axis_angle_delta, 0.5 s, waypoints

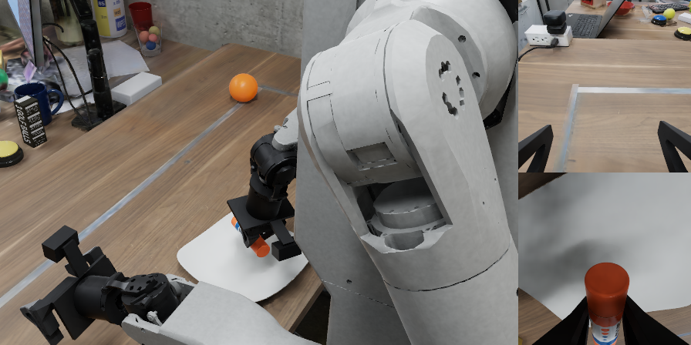R 292 -78 71, 24 -11 -96, 54 84 4, 27. L 451 243 147, 94 -1 -35, 0 -100 2, 89. Camera -124 648 801, 40 -72 -57, -87 -49 0

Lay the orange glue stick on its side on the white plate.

right position: 0.6 0.6 -0.3; rotation: -0.70 0.01 0.72 4.2; gripper: 1.2
left position: 0.0 0.2 -0.2
